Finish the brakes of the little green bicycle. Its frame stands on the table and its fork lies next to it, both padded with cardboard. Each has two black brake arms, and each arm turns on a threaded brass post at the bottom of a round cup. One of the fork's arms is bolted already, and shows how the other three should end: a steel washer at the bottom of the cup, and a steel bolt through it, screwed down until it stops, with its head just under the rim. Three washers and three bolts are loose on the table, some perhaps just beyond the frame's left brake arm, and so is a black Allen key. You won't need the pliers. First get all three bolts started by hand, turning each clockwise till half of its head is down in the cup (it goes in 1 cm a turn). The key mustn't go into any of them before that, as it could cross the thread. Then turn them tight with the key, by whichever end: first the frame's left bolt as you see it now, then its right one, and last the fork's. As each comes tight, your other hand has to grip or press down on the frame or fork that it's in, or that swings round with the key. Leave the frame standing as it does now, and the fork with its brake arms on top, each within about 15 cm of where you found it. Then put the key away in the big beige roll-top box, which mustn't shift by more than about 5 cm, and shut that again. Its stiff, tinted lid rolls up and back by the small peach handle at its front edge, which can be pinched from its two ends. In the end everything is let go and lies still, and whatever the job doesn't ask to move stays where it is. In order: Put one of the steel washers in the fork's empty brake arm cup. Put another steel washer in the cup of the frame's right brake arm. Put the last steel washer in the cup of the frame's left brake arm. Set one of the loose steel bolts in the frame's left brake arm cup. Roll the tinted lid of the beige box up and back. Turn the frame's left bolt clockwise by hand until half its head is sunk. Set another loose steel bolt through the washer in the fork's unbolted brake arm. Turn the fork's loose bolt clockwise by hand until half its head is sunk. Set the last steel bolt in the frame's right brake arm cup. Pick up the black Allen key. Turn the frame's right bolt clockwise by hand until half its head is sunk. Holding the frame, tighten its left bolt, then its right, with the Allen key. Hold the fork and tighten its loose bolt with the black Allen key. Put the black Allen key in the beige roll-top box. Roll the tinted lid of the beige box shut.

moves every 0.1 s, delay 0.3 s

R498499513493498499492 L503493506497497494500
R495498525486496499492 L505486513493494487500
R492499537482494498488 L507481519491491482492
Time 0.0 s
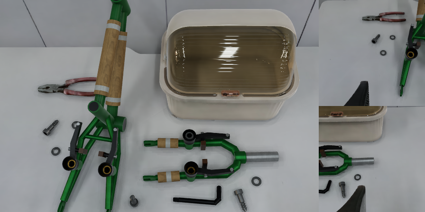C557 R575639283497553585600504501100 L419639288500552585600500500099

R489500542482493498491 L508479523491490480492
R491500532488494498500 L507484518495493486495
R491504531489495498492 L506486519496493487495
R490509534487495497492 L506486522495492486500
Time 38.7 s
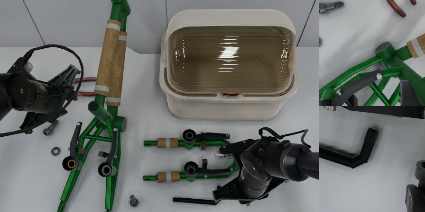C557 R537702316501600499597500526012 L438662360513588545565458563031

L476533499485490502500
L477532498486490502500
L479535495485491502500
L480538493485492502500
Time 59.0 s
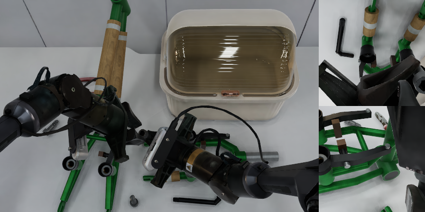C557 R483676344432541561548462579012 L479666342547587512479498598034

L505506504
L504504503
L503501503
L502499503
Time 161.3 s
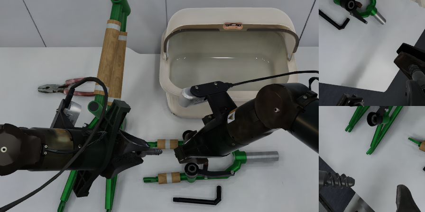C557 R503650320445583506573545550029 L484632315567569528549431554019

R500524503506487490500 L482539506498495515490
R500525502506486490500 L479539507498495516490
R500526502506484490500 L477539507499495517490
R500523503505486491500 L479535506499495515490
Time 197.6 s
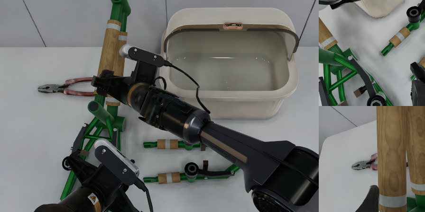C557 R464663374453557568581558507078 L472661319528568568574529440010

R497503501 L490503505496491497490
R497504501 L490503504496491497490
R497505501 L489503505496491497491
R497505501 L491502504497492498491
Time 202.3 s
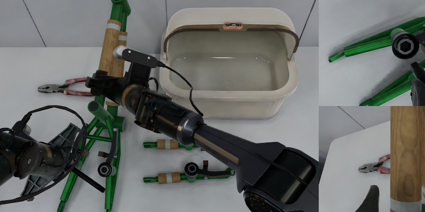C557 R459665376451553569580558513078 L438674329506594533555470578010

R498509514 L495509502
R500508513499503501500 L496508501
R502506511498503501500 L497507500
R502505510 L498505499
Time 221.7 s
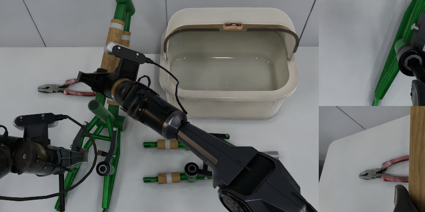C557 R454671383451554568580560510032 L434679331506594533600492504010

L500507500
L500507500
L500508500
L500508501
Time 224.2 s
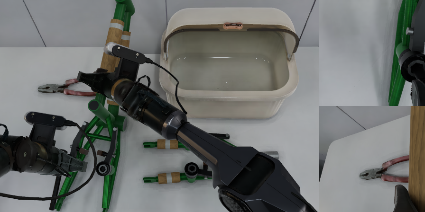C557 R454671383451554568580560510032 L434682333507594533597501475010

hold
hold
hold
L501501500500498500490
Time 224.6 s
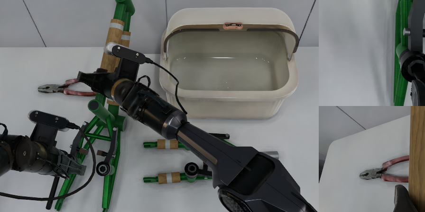C557 R454671383451554568580560510032 L433682333507594533596503471010

L501501500500494498490
L501500500499491497490
L501500500499488496490
L500496498499491497490
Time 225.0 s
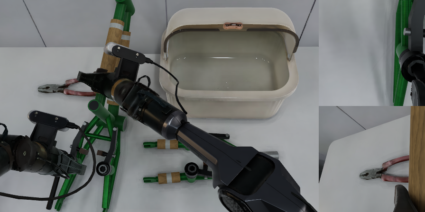C557 R454671383451554568580560510032 L433682333507594533596502472010

L500491496500494498490
L499487495
L499483493
L499486494
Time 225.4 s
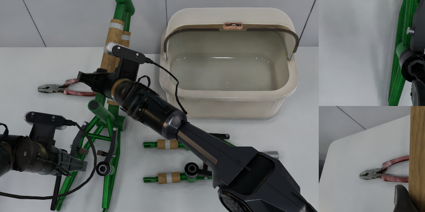C557 R454671383451554568580560510032 L434682333507594532598499481010

L500491496
L508485492498495498490
L516477487498492497490
L528481484497486495490
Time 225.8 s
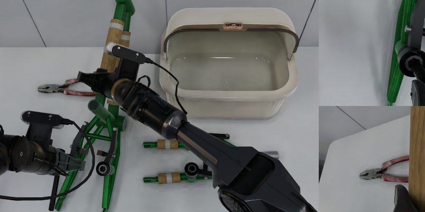C557 R454671383451554568580560510032 L433679332507594533598499482010

L535489483497482494490
L526495487497485496490
L524496488498484496490
L524496489499485496490
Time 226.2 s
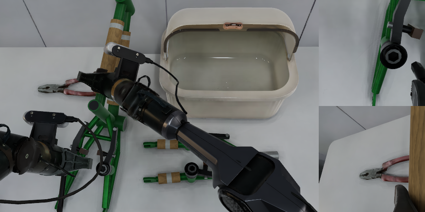C557 R454671383451554568580560510032 L441675328508595531600495492010

L525496488499485496490
L516497492499489497490
L512498492499491498490
L510499492499492499490
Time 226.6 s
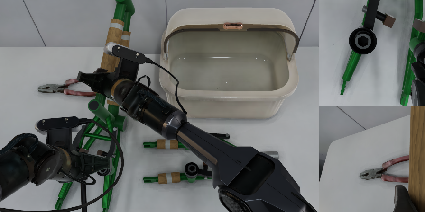C557 R454671383451554568580560510032 L449674325507595532599491505010

L510498492499492499490
L508498492499492499490
L507498493499493499490
L506499494499494499490
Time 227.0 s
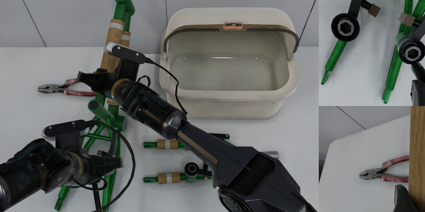C557 R454671383451554568580560510032 L454674323508594532598487514010

L505499494499494500490
L505499494499494500490
L504498495500495500490
L501498497500496500490
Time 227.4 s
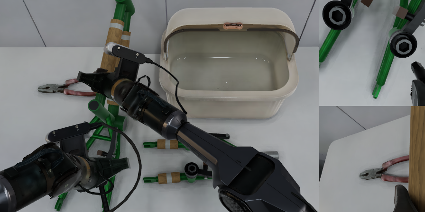C557 R454671383451554568580560510032 L458674321508594533597485520010

L498498498
L497498498
L498499498
L498499498
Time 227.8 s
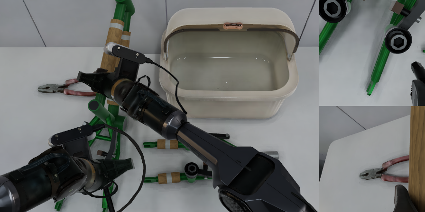C557 R454671383451554568580560510032 L459674321508594533596484523010

L498499498
L498499498
L499498499
hold
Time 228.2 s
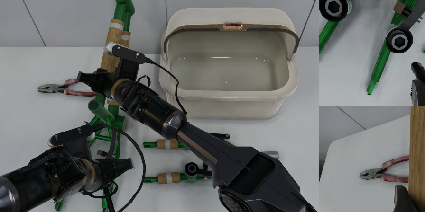C557 R454671383451554568580560510032 L459674320507594533596485524010

hold
L501498501
hold
hold
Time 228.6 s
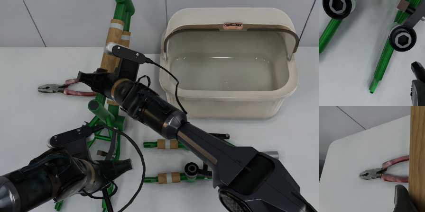C557 R454671383451554568580560510032 L459674320506594532596486525010

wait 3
L497503505500501500490
L495506508
L494507511500502501490
L496507508
L497507507
L497508507499501500490
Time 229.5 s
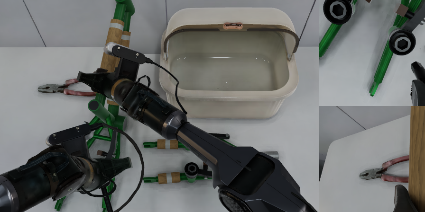C557 R454671383451554568580560510032 L458674322506594534596486523010

L496508508
L496508508499502499490
L497508508
L498507506
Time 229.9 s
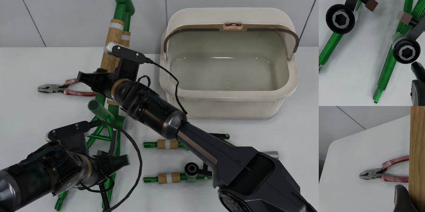C557 R454671383451554568580560510032 L456675324506594533597487522010

L499506504
L500505502
L500504502
L500504501
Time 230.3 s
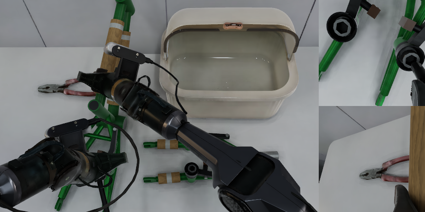C557 R454671383451554568580560510032 L456676325507594533597486520010

L500504501
L500503501
L500502501
hold
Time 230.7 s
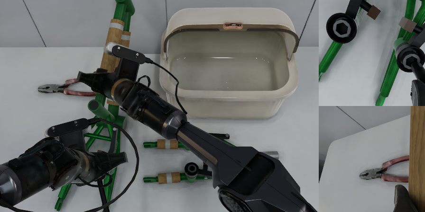C557 R454671383451554568580560510032 L456677326507594533597486520010

hold
hold
hold
L499503499
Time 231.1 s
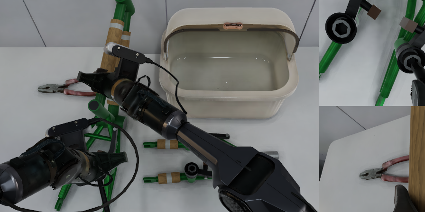C557 R454671383451554568580560510032 L455677326507594532597486521010

L498505499
L498505498
L498505497
L497507497
L497510498
L497509498
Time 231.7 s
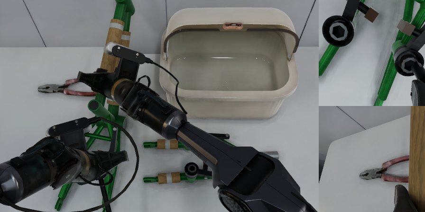C557 R454671383451554568580560510032 L456677327508594533597484520010

L497510498
L497511498
L496511497
L496511497
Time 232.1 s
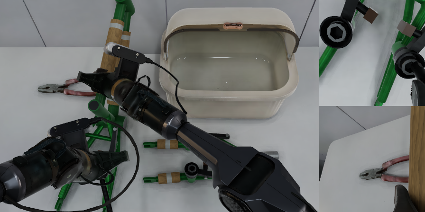C557 R454671383451554568580560510032 L456679327509594534597484520010

L496511497
L497511497
L497511497
L496511497
L497511497
L497511497
L496511497
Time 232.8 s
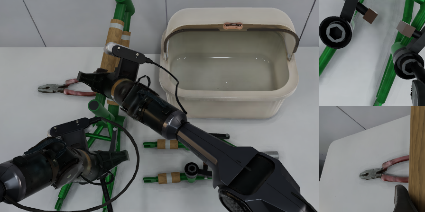C557 R454671383451554568580560510032 L456679327509594534596484521010

L496511497
L496511497
L497506498
L498502498500500501490
L496503497
L495505496499500502490
L494506495
L493506494
L493506494
L493506494
L493506494498500503490
L493506494498500503490
L494508496498500502490
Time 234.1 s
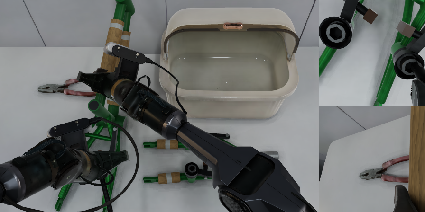C557 R454671383451554568580560510032 L456679327509594534596483521010

L495510498498500502490
L496510498498500503490
L495510498
L495510498
L495510498498501502491
L495510498498501502490
L495510498498500502490
L495510498
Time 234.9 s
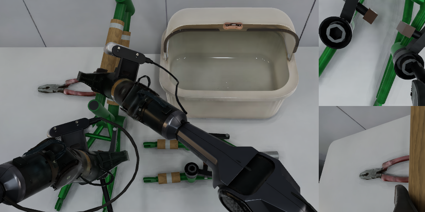C557 R454671383451554568580560510032 L456679327509593534596483521010

L495510498
L495510498
L495510498
L495510498
L498503498
L500496499
L500497499
L500498498
L496501494
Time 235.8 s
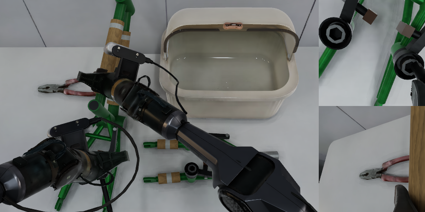C557 R454671383451554568580560510032 L456679327509594534597484520010

L493503491
L493503490
L494502491
L496501494
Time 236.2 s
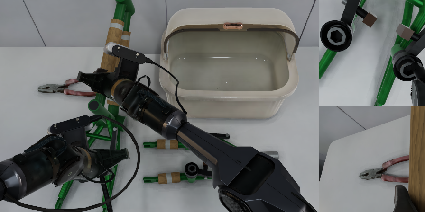C557 R454671383451554568580560510032 L456678328508594534597485521010

L497500496
L497500496
L497503497
L498505499
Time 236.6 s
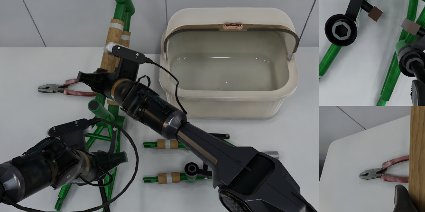C557 R454671383451554568580560510032 L455679326507594533597486521010

L499505500
L500507501
L500510501
L499509501
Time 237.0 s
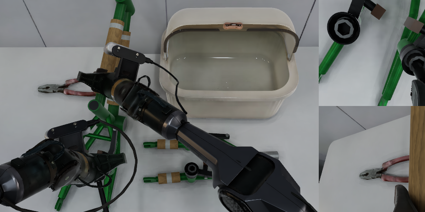C557 R454671383451554568580560510032 L455679326507594533597485521010

L499507500
L498505499
L498504499
L498504499
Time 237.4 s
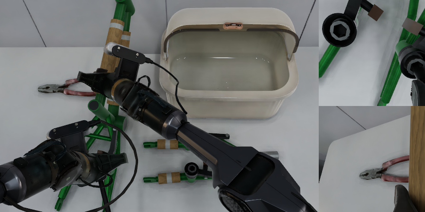C557 R454671383451554568580560510032 L455680327508594533597484521010

L498504499
L498504499
L499503499
L499502499
L499502499
L499502499
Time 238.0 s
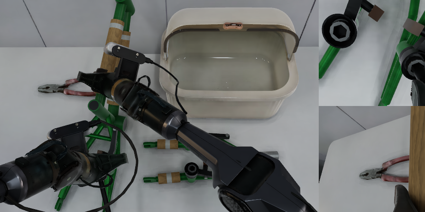C557 R454671383451554568580560510032 L455681327508594533597485521010

L499502499
L499502499
L499502499
L500501501500508504490
L500500503501516507490
L500500502501523509490
L500500502501525510490
L499500502502525510490
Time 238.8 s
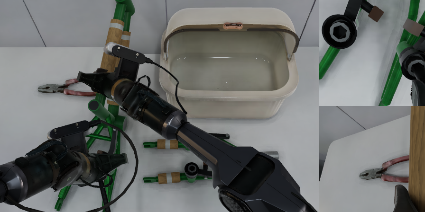C557 R454671383451554568580560510032 L455681327508594533598487515010

L499500502502524509490
L499500503502525509490
L499501503501525509490
L499500503501525509490
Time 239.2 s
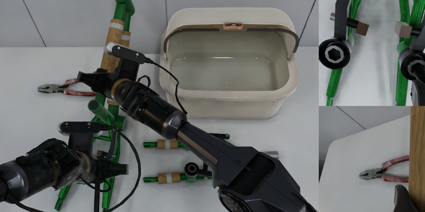C557 R454671383451554568580560510032 L455681327507594533599496491010

L499500503501524509490
L499500503502524509490
L499500504502524509490
L499500504502524509490
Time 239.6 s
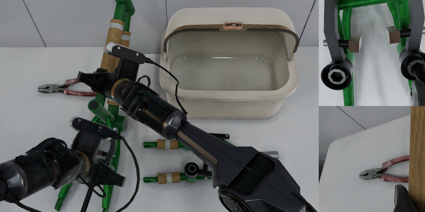C557 R454671383451554568580560510032 L454681327507594533593507463010

L499500504502524509490
L499500504501524509490
L500500504501524509490
L500500504501525509490
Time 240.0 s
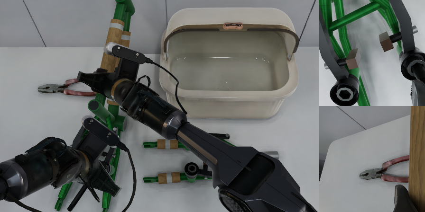C557 R454671383451554568580560510032 L454681328506594533579516440010

L499500504502524508490
L500500504502524508490
L500500504502523508490
L500500504502523508490
